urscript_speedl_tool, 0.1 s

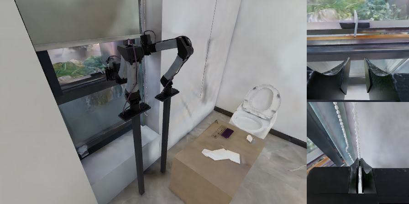R -69 290 1299, -10 17 98, 99 6 9, 3. L -354 410 1067, -68 4 74, 74 1 68, 30. Camera 1572, 0 52 85, 100 0 0

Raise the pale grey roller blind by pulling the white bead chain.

speedl(in_tool([0.000, 0.000, 0.000, -0.01, 0.01, 0.02]), a=5) # right
rq_move(255) # right
speedl(in_tool([0.000, 0.000, -0.003, 0.00, 0.00, 0.00]), a=5) # left
rq_move(165) # left
